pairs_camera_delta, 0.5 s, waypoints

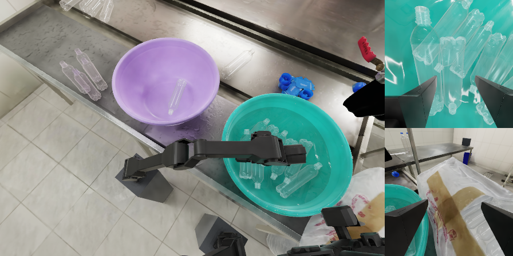R 420 277 435, 90 4 42, 16 90 -42, 82. L 268 106 727, 25 11 96, 97 4 -25, 60. Camera 840, 1 -41 -91

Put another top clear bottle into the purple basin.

R: position x=+0 y=+0 z=+0 | L: position x=+14 y=+1 z=+36 rotation rx=-4.3 ry=+1.4 rz=-0.2 grip=-5
